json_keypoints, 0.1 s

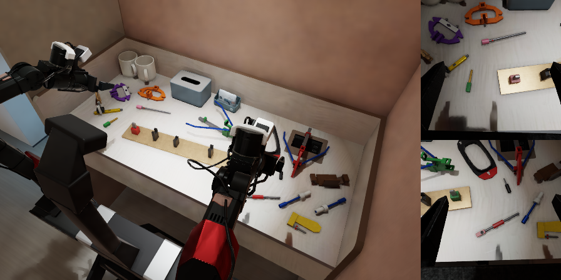R 290 -291 275, 86 5 -51, 5 -100 -1, 101. L 297 302 264, 82 4 -57, 4 -100 -1, 101. Camera -192 -428 854, 57 35 -74, 52 -85 0
{"right": {"points": [187.3, -296.7, 336.2, 287.3, -230.8, 275.3, 293.3, -351.6, 274.5]}, "left": {"points": [198.9, 297.0, 332.0, 299.9, 241.4, 263.1, 294.7, 362.2, 264.0]}}

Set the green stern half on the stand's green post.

{"right": {"points": [210.7, -290.8, 336.4, 307.9, -225.2, 270.6, 314.0, -346.1, 270.5]}, "left": {"points": [206.8, 294.3, 333.9, 307.5, 239.5, 263.8, 301.4, 360.3, 264.9]}}
